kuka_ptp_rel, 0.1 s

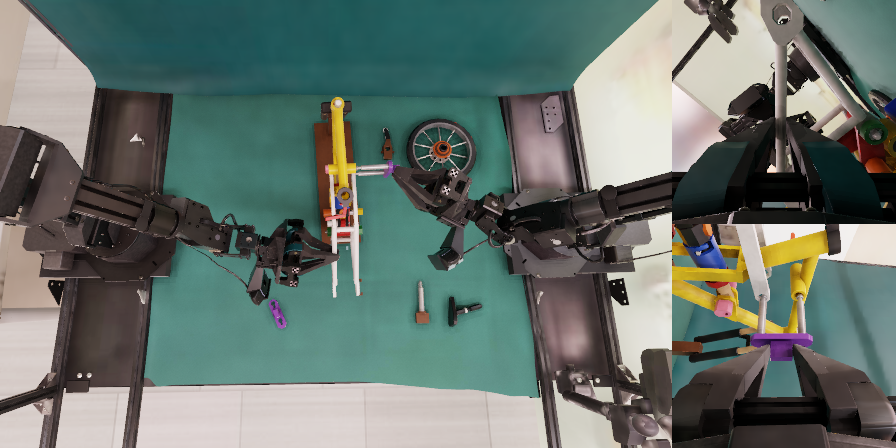R joints 6 -9 64 38 -65 -116, 68 -96 233, 44 89 6, -12 -1 99, 19. L joints -9 8 53 -2 -51 136, -64 20 149, -12 -98 -16, 71 3 -71, 7. Camera -150 25 793, 22 -2 -97, 0 -100 2

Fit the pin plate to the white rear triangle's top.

R: PTP_REL {A1 -0.03, A2 0.23, A3 -0.36, A4 0.00, A5 0.10, A6 -0.07}
R: GRIP(0.0)
L: GRIP(0.0)
